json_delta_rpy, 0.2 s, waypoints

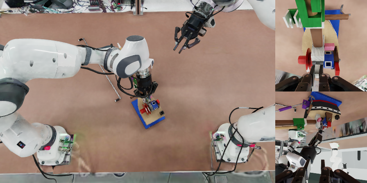R 371 -178 373, -73 56 -40, -60 -80 -2, 22. L 178 -36 209, -42 -16 -89, 43 -90 -4, 9. Camera -85 18 1042, 34 0 -94, -1 -100 -1

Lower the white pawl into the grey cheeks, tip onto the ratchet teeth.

{"right": {"position": {"x": 0.1, "y": -0.1, "z": 0.1}, "rotation": {"roll": 0.1, "pitch": 0.0, "yaw": 0.0}, "grip": 0.25}, "left": {"position": {"x": -6.6, "y": -1.6, "z": -2.2}, "rotation": {"roll": 3.9, "pitch": -9.5, "yaw": 0.8}, "grip": 0.00}}
